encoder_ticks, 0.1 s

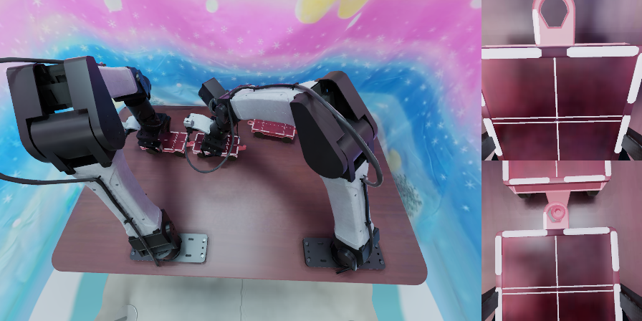R joints 45 125 92 -35 -19 -36, 316 158 38, 3 48 -88, 99 -10 -2, 74. L joints 16 111 75 -55 0 -70, 332 323 33, 0 0 -100, 100 -8 0, 74. Camera -47 30 575, 50 3 -87, 3 -100 -1
2555,3466,3094,1652,1837,1644,74,2230,3306,2901,1424,2051,1257,74

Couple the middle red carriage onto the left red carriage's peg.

2555,3477,3095,1652,1834,1645,62,2230,3306,2901,1424,2052,1257,62
